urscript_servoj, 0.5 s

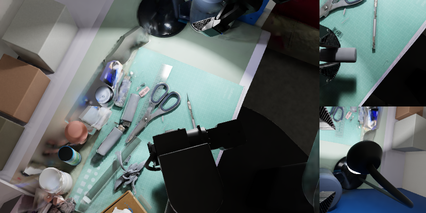R joints 36 -11 -7 -159 -15 82 -3, 272 -243 200, 57 4 -82, 12 -99 4, 105. L joints -25 38 -85 -117 -62 30 -80, 196 67 60, 0 0 -100, -62 78 0, 27. Camera 197 142 878, 9 -21 -97, -91 -40 0
servoj([0.6339, -0.1889, -0.1208, -2.7670, -0.2675, 1.4226, -0.0567]) # right
rq_move(0) # right
servoj([-0.4411, 0.6644, -1.4920, -2.0339, -1.0790, 0.5298, -1.3957]) # left
rq_move(189) # left

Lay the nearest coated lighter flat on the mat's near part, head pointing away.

servoj([-0.5413, 0.7712, -1.5891, -2.0669, -1.0693, 0.1975, -1.3234]) # left
rq_move(204) # left
